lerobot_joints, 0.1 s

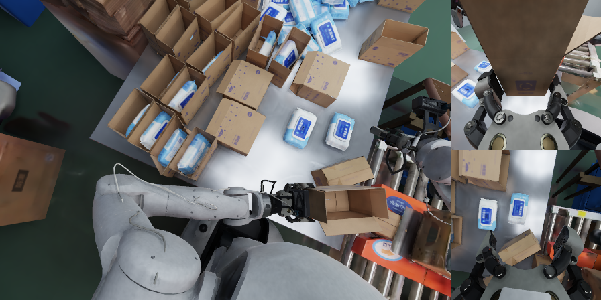R joints -8 -39 7 -101 -10 41 51, 538 -199 240, 56 10 -82, 17 -98 0, 120. L joints 75 -48 -20 -116 73 7 5, 243 -67 193, 45 -88 -15, -90 -44 -7, 98. Camera 161 203 858, 18 7 -98, 42 -91 1
{"right_j1.pos": -7.7, "right_j2.pos": -39.3, "right_j3.pos": 7.2, "right_j4.pos": -100.8, "right_j5.pos": -9.7, "right_j6.pos": 40.7, "right_j7.pos": 51.2, "right_grip.pos": 100, "left_j1.pos": 74.6, "left_j2.pos": -47.6, "left_j3.pos": -19.5, "left_j4.pos": -115.5, "left_j5.pos": 73.1, "left_j6.pos": 7.1, "left_j7.pos": 5.4, "left_grip.pos": 81}

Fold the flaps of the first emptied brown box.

{"right_j1.pos": -7.7, "right_j2.pos": -39.3, "right_j3.pos": 7.2, "right_j4.pos": -100.8, "right_j5.pos": -9.7, "right_j6.pos": 40.7, "right_j7.pos": 51.2, "right_grip.pos": 100, "left_j1.pos": 73.3, "left_j2.pos": -52.8, "left_j3.pos": -18.4, "left_j4.pos": -109.0, "left_j5.pos": 73.0, "left_j6.pos": 0.3, "left_j7.pos": 7.3, "left_grip.pos": 73}
